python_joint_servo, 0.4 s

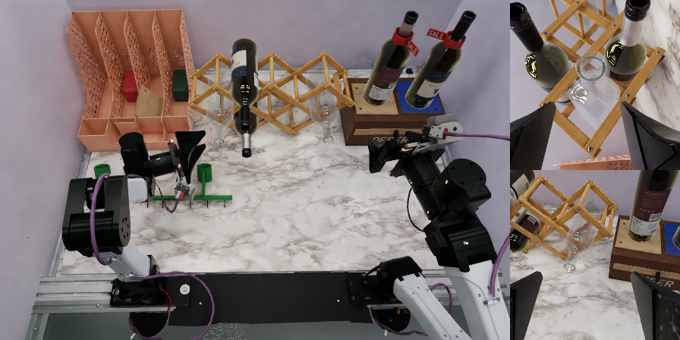R joints 12 31 49 -19 0 1, 246 -249 335, 98 22 -3, 22 -98 -2, 85. L joints 3 93 31 45 75 110, 360 179 151, 33 -94 -8, 4 10 -99, 63. Camera -170 42 941, 49 -1 -87, -1 -100 0
right.servo_j([0.206, 0.539, 0.850, -0.334, 0.005, 0.015])
right.gripper.move(0.085)
left.servo_j([0.057, 1.625, 0.536, 0.793, 1.314, 1.920])
left.gripper.move(0.063)

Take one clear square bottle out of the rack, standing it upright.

right.servo_j([0.203, 0.535, 0.850, -0.313, 0.003, 0.001])
right.gripper.move(0.086)
left.servo_j([0.052, 1.628, 0.539, 0.739, 1.339, 1.923])
